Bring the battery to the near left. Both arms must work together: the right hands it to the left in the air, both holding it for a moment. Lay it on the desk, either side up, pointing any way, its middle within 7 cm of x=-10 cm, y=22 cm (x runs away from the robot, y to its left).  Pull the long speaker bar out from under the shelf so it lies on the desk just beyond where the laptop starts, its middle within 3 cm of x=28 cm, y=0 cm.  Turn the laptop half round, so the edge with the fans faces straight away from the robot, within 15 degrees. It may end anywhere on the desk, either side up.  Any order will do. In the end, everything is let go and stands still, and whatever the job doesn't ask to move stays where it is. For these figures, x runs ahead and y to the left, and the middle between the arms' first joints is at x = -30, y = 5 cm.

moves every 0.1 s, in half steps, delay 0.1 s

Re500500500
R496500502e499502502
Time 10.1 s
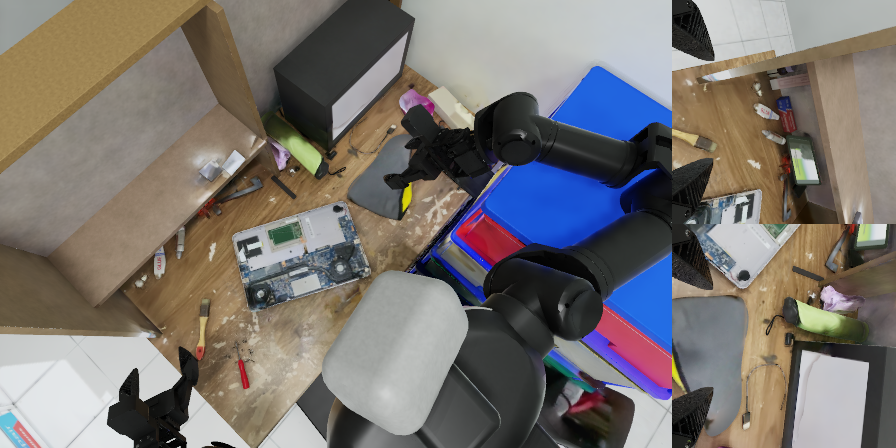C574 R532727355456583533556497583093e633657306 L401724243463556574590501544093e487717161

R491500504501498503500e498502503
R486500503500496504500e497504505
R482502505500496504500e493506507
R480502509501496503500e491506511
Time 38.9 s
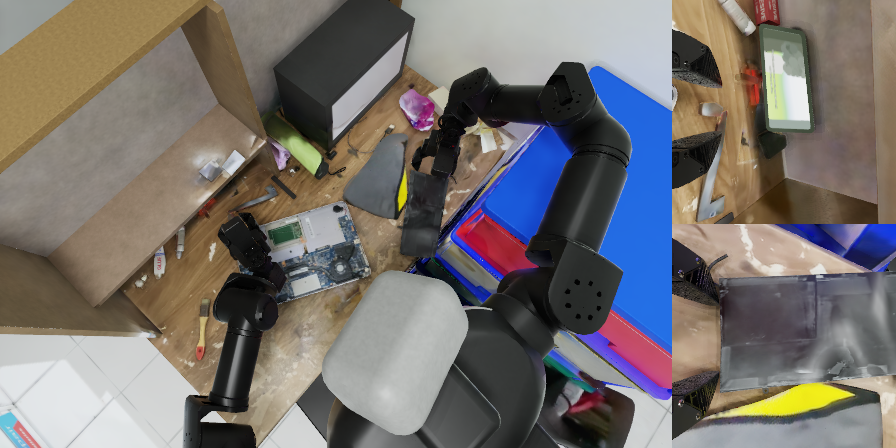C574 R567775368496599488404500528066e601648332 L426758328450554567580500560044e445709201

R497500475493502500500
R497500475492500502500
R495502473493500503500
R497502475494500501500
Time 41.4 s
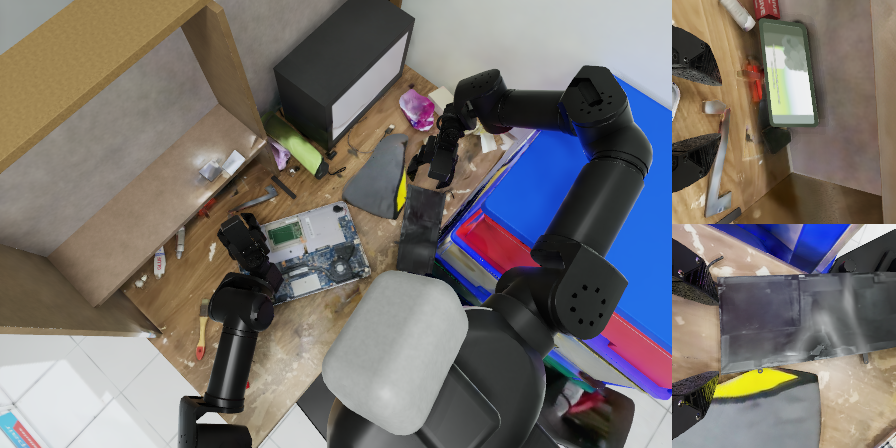C574 R560767356491597478405499532066e609646329 L427758328454557568583501555049e443708201

R474490493500506504500 L504502498496508500500
R475488491500504504500 L506500499496506500500
R475488491499506502500 L507502500496508500500
R470488491498506503500 L507502500496510500500
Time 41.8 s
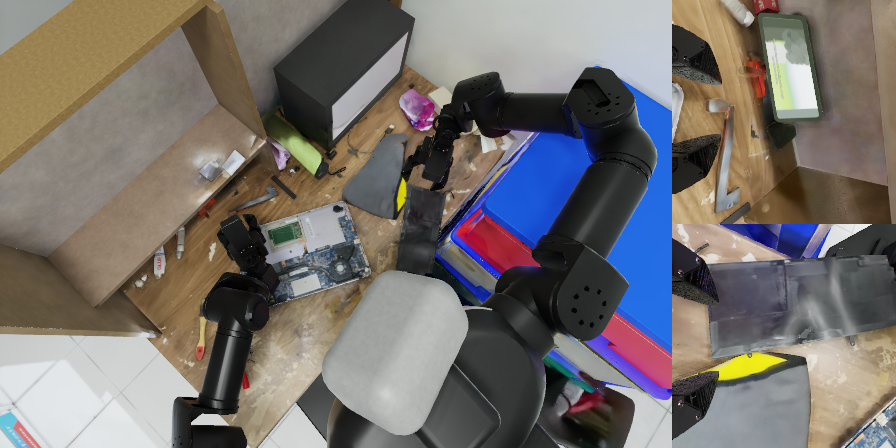C574 R555765354488597478407497536066e610646328 L428758327458559569586503550050e441706200

R469488490500506504500 L506502499496508500500
R473490490501506503500 L506502499496508500500
R473488487500506504500 L508502498494510498500
R471488489500506504500 L506502499494510498500
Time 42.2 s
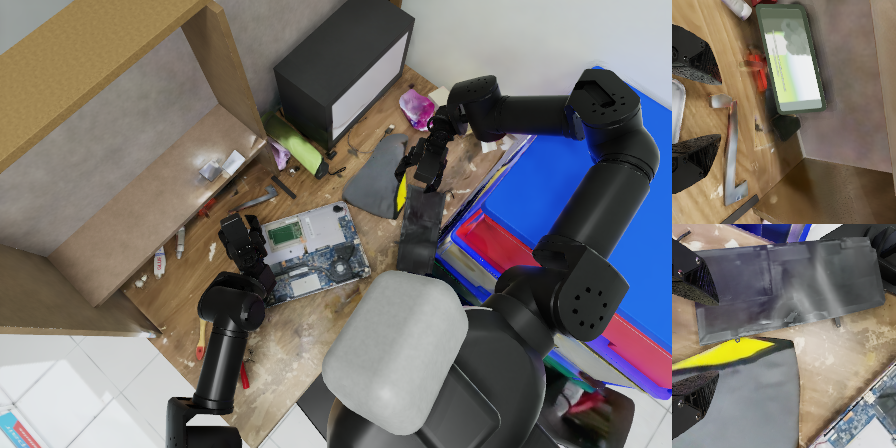C574 R550763352485596478408495540066e611646327 L429759327462561570589504545050e439705201

R473490487500506504500 L504500500496508500507
R474492486500506504500 L506502499496508500507
R475494484498506503500 L508502498496510500506
R472494485498506503500 L506502499496510500500
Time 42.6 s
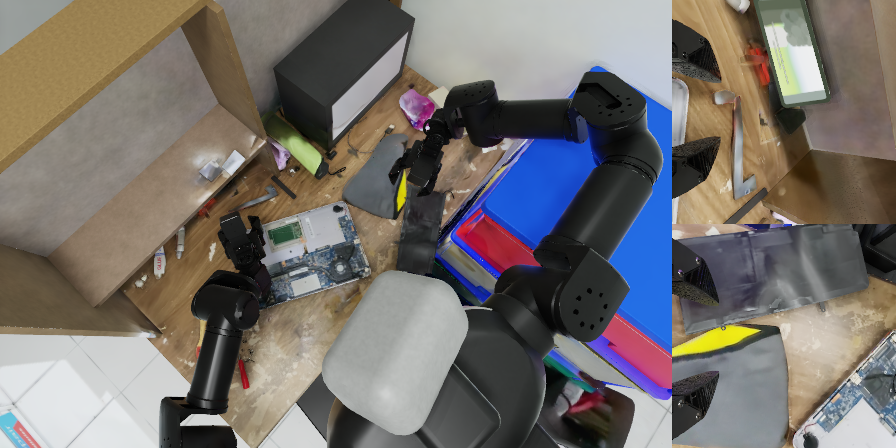C574 R545762349482596478410493544066e612646327 L430759327467564570592505539055e437703201

R472492485500506504500 L506502499496510500500
R473492483500506504500 L507502497493508500500
R473492483500506504500 L505504496493508500500
R481494488 L503502499497506501500
